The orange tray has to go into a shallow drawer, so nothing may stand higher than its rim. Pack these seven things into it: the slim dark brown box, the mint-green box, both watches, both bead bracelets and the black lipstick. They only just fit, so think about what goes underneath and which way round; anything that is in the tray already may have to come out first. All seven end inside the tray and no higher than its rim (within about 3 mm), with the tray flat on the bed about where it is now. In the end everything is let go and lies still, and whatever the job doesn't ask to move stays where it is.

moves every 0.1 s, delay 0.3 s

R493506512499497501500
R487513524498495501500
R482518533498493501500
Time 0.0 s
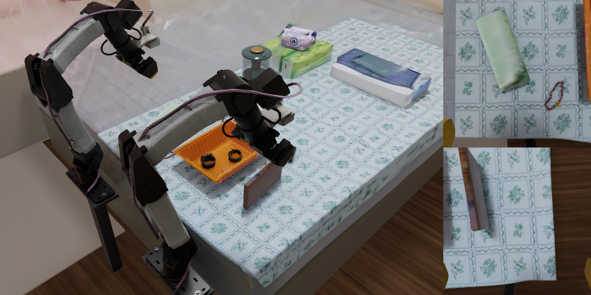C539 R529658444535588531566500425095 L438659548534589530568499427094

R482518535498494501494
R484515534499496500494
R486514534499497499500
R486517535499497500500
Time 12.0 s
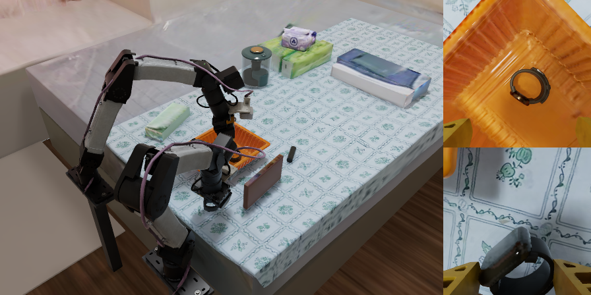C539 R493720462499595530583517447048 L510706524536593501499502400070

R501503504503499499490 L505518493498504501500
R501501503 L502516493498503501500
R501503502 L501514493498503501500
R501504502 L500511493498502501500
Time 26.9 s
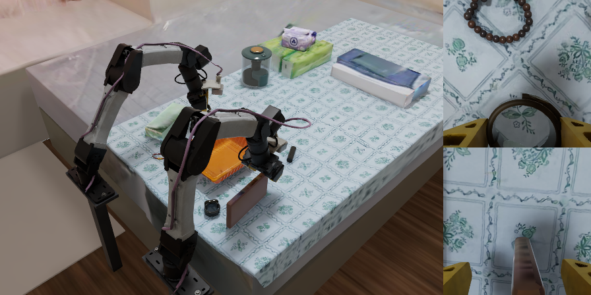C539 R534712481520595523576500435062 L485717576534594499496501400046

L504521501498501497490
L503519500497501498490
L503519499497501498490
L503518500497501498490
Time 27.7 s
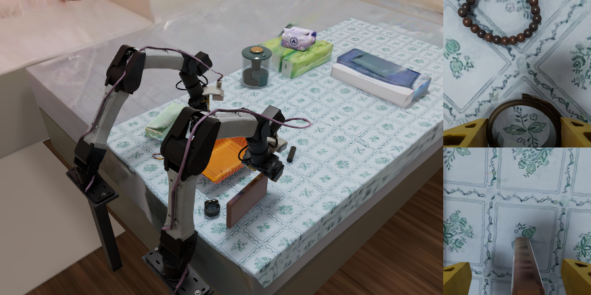C539 R534712481520595523576500435062 L486722578535594501496503400046

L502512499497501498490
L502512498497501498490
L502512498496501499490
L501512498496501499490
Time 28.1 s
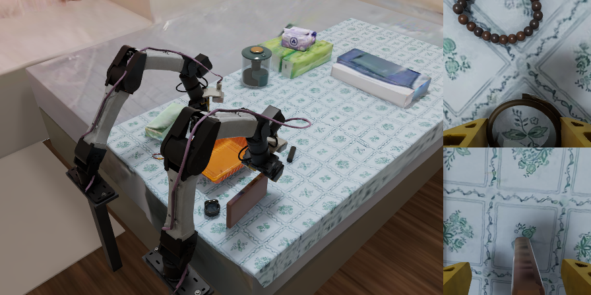C539 R534712481520595523576500435062 L486724578536593501496503400046

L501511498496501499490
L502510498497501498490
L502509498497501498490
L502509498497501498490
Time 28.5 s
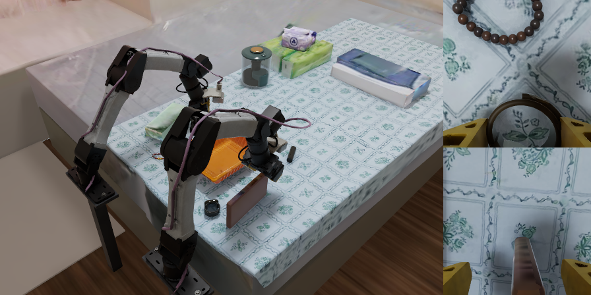C539 R534712481520595523576500435062 L486724578535594501496503400046

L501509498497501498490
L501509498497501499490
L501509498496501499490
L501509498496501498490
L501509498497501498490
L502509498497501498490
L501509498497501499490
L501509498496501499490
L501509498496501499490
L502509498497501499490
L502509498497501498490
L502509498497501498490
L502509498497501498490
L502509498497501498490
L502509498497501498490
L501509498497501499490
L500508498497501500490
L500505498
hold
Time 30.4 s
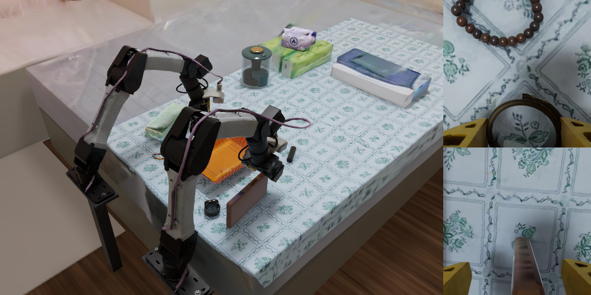C539 R534712481520595523576500435062 L487725577537593500496502400046

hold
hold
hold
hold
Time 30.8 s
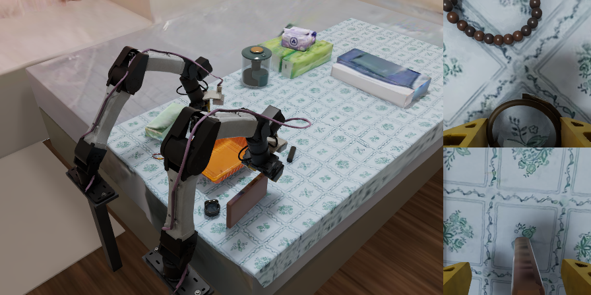C539 R534712481520595523576500435062 L487727577536593499495500400046

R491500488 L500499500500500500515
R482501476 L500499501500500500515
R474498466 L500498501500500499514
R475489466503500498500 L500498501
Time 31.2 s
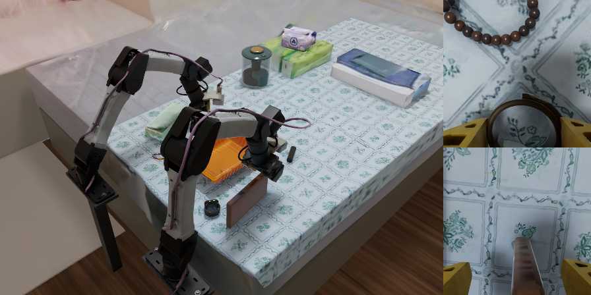C539 R533713481520595523576500435062 L486727577536593498495500400046

R478485469505500497500 L500485502503500497500
R479489468504500498500 L501471502505500495500
R486492479503499498500 L500456502507499493500
R494494490 L500442502509499491500
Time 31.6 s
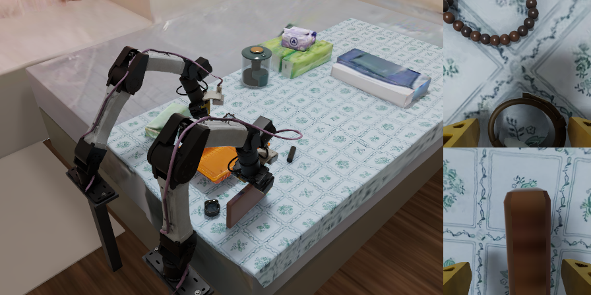C539 R524714468518596521576500435062 L486727577537593497495499400059

R499495498 L500432502511499489500
R499496499 L500445502509499491500
R499496499 L490456499506491493500
R499496499 L481464498503483495500
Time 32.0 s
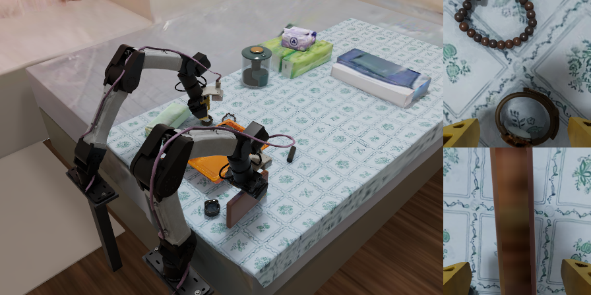C539 R520713463520595522576499435062 L487717577542591502495505400059

R500496499 L473473497501476497500
R500496500 L471473502502472498500
R500495500 L471479505502470498500
R500496499 L470486506501469499500
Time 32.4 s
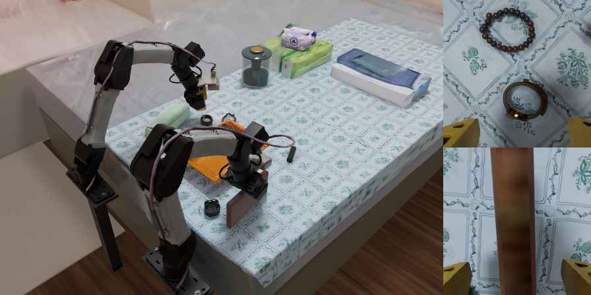C539 R520713463520595522576499435062 L482708575545589507505505400059

R500495500 L469490506500469500500
R500495499 L470491506501469500500
R500495500 L470489506502468499509
R500495500 L469489506502468499509
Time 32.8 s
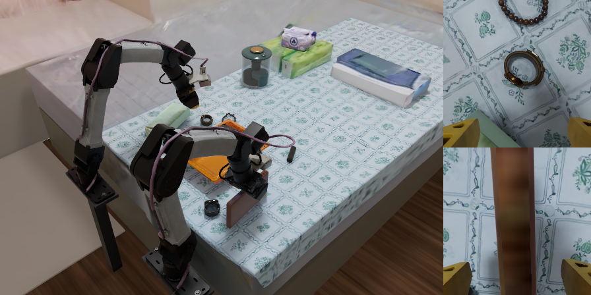C539 R520713463520595522576499435062 L473707574540590515530502405059

R500496500 L468488506503468499514
R500496500 L468489507504468498510
R500496500 L477489507505476499505
R500496499 L479488507505477498509
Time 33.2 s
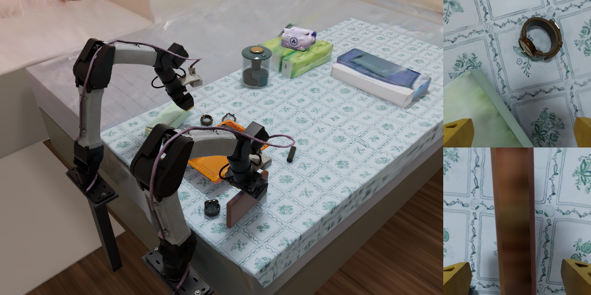C539 R520713463520595522576499435062 L465708573533592521555500416072

R500495500 L481488507505478498509
R500496500 L478490505505479499505
R499496500 L483489506505483499500
R499495500 L485488506506485499509
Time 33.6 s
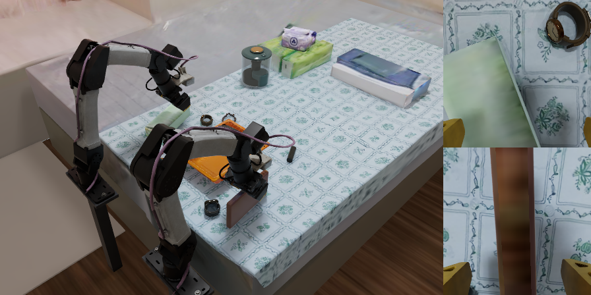C539 R520713463520596522576499435062 L459709572528592526571498429085

R499495500 L486489506506487499509
R499495500 L485489505506487499505
R499495500 L485489506506487499500
R499495500 L485489506506487499500
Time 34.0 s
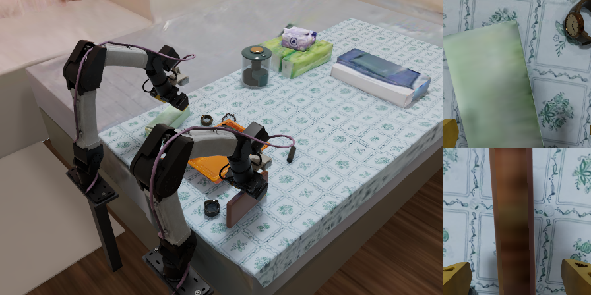C539 R520713463520596522576499435062 L455709572524593528579498439094

R499496500 L485489505506487499500
L488489505506489500500
L491488506506492500500
L494488506506494500500
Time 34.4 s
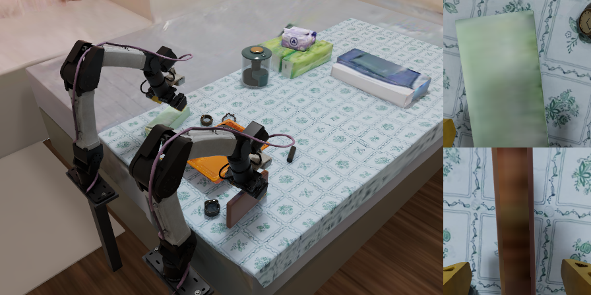C539 R520712463520595524576500436062 L452709572522593530584498446094

L494488506506495500500
L494488505506496500500
L494488505506496500500
L495488505506496500500
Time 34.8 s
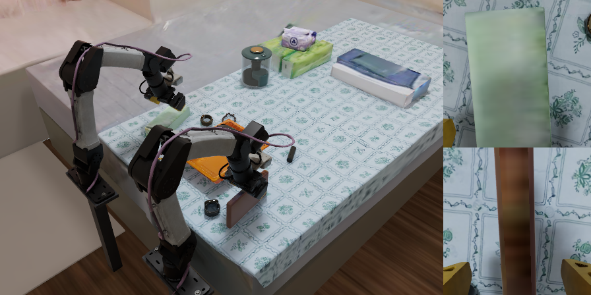C539 R520712463520595524577500436062 L451709572521593531586498449094

L495488505506496500500
L494488505506496500500
L494488505506496500500
L494488505506497500500
L495488505506497500500
L495488505506497500500
L494488505506497500500
L495488505506496500500
L495488505506497500500
L495488505506497500500
L495489505506497500500
L494489505506497500500
L495488505506497500500
L495488505506497500500
L495488505506497500500
L495488505506497500500
L495488505506497500500
L495490505506497500500
L496494504504497500500
L498499502
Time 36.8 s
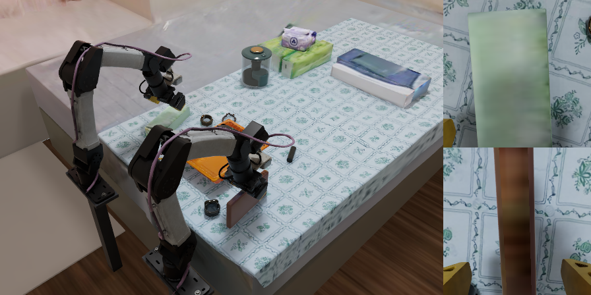C539 R520712463520595524577500436062 L450708572521592533587498450094

L499502501
L499502501
L499502501
hold
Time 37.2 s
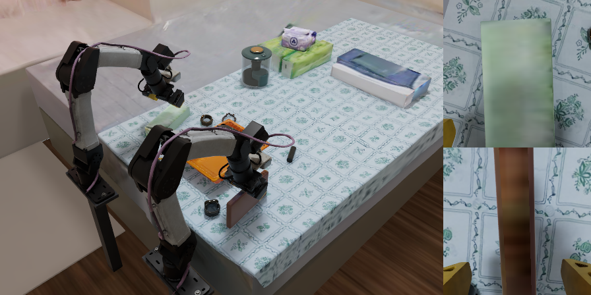C539 R520712463520595524577500436062 L450706573520591536588500452094

R501500500500500500460
R501500500500500500460
R500500500500500500460
R500500500500500500477
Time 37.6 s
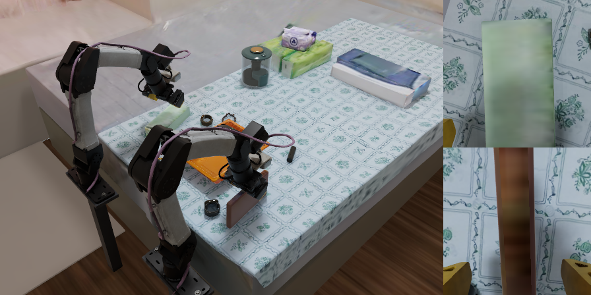C539 R520712463520595524577500436043 L450706573520591536588500452094

R500500501500500500485
R500500501500500501488
R500500501500500500488
R500500501500500500488
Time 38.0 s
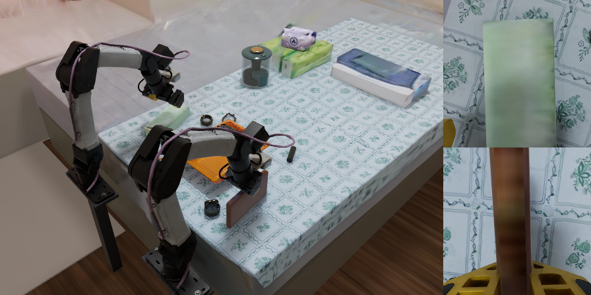C539 R520712463520595524577500436013 L450706573520591537588500452094

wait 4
R500486501 L500515500496500502500
R500472501 L499529500493500504500
R502459506502501502490 L499538500491500505500
R506449513505501502490 L499542500490500505500
R508452516507502502490 L500535499492500503500
R510462524509503507490 L501528499495500501500
R511473530510504512490 L502526499496501500500
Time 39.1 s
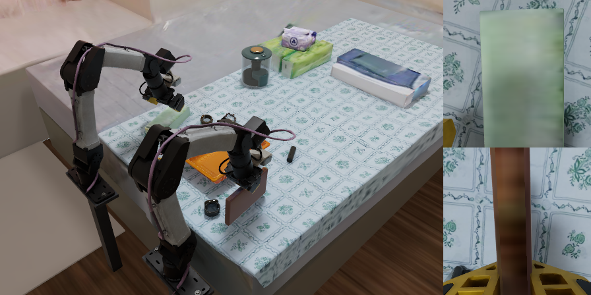C539 R520704464518596523577501436014 L449714574515594531588501453094

R512477534511504513490 L503524499497501500500
R512476539514504513490 L503523499
R512472542517504513490 L503522499
R511473540517504512490 L503519499
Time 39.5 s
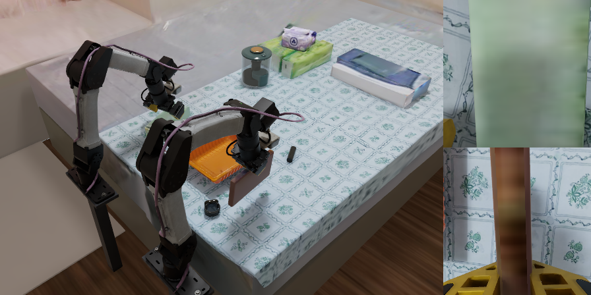C539 R525695471511595529574511434014 L448721574513595529589502454094

R504476544518504513490 L504515499
R496479547518504515490 L503510499
R492481544517503514490 L503508498
R484484545517502513490 L502508497
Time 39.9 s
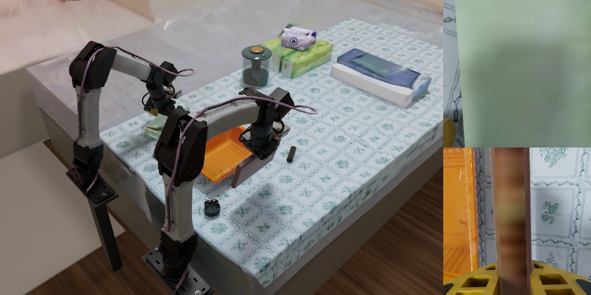C539 R529691481502592539569528433014 L448726574513595529589502454094

R475487547518500511490 L502508497
R469488551519499510490 L501508496497501500500
R476490541516499508490 L501508496497501500500
R477491539516500508490 L501508496497501500500
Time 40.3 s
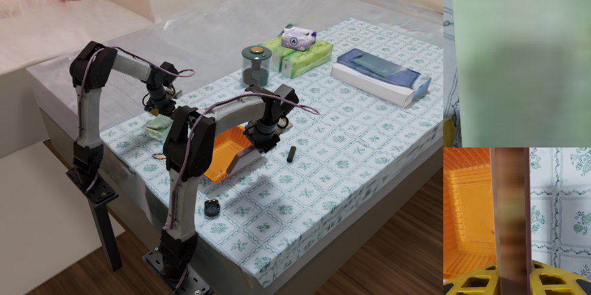C539 R526689491492587548561543433014 L448726574514595529589502454094

R477490541517500508490 L502508496497501500500
R472492545519500509490 L502507496497501500500
R475488540517499507490 L501507496497501500500
R477491540518499507490 L501506496
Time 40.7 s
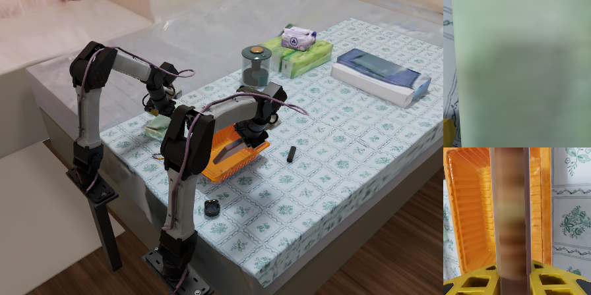C539 R518692500485582555556553436014 L448726574514595529589501454094

R479494540518500506490 L501506497
R481497538517500505490 L501506497
R482501534516498504490 L501506497
R488501532516498503490 L501506497
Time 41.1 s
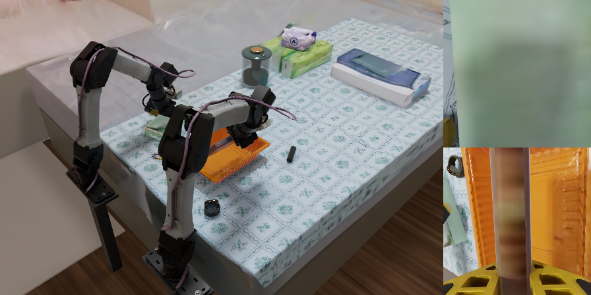C539 R510696507479576561550562440014 L448726574514595529589501454094

R493504528514498502490 L501506497
R496499524512498501490 L501505497
R495496523512498500490 L501503498
R495493521512497500490
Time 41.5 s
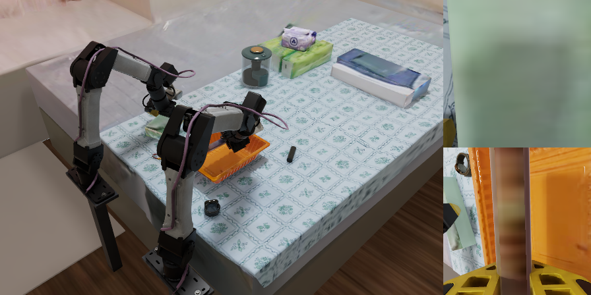C539 R505702512476572565546568443013 L448727574514595528589501454094

R494494520512497500490
R494495519511497500490
R494495518510497500490
R494494518510497500490
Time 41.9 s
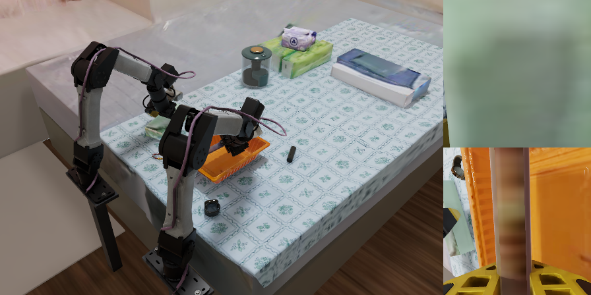C539 R504706514476570567545569444014 L449727574514595527589500454094

R494494518510496500490
R494494518510496500490
R495491517510496500490
R495489516509497500490
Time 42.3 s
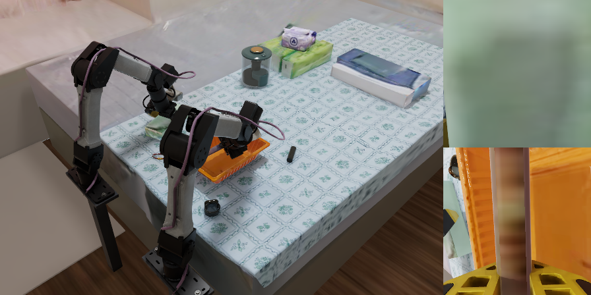C539 R504709514476569568545570444014 L449728574514595527589500454094

R495486515509497500490
R495486515509496500490
R496486514509496499490
R496486514509496499490
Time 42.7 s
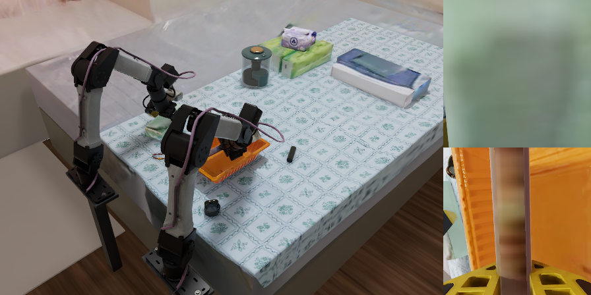C539 R504710515476569568544570445014 L449728574514595527589500454094

R496487514509496499490
R496486514509496499490
R496487514509496500490
R496487513508496500490
R496487514509496500490
R496487513508496499490
R496487513508497499490
R496487513508497499490
R496487513508497499490
R496487513508497499490
R496487513508497499490
R497488512508497499490
R498489509507497500490
R500492506504498500490
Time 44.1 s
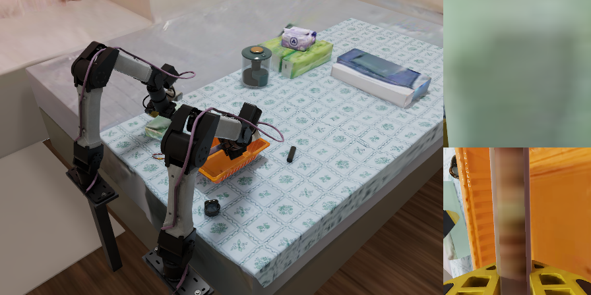C539 R503709516475568569545571446014 L449728573514595527589500454094

R500495504503499500490
R501496504
R501496504
R501496503
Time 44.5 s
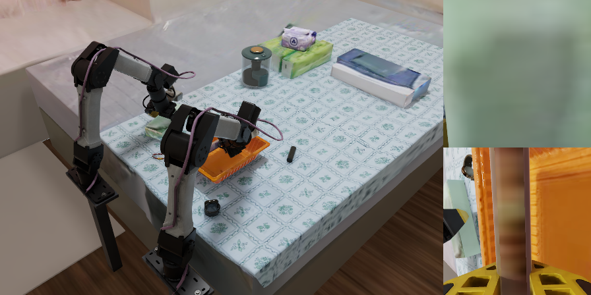C539 R502708518474565571546574450014 L449728573514595527589500454094

R501496503
R501504503 L500499500500500500460
R500512504 L500499500500500500460
R500518504 L500499500500500500460
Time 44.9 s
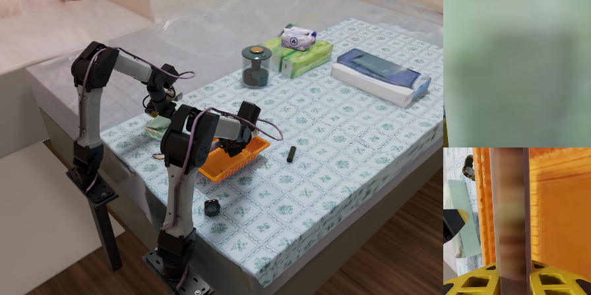C539 R502708518474565572546574450014 L449728573514595527589500454094

R499521503 L500499501500500500460
R500517504 L500499501500500501460
R501512505 L500499501500500500460
R501505505503499499490
